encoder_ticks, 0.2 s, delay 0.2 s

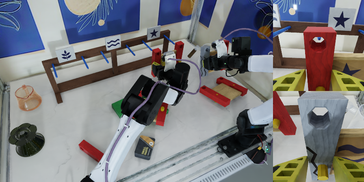R joints -19 70 34 1 -19 -10, 355 -373 137, 85 6 -53, 4 -100 -3, 32. L joints -60 144 100 47 -61 1, 437 -145 145, 100 3 2, 3 -100 3, 33. Camera -200 257 693, 65 -29 -70, -41 -91 0
1826,2839,2437,2065,1827,1930,32,1371,3686,3186,2583,1349,2059,33

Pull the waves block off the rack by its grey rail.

1827,2842,2437,2092,1830,1928,0,1384,3722,3231,2554,1354,2067,0
